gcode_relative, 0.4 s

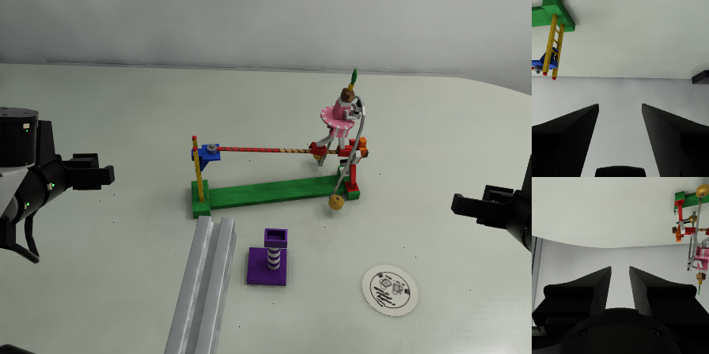R 259 -327 268, 81 -12 -57, 15 99 0, 22. L 281 280 263, 83 10 -55, -11 99 1, 48. Camera -122 -37 708, 66 5 -75, 8 -100 0

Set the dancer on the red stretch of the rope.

T1 G91 G1 X0.0 Y0.0 Z0.0 A0.0 B0.0 C0.0 S22.3
T2 G91 G1 X-9.5 Y17.2 Z-2.7 A-0.5 B0.7 C-0.2 S49.4
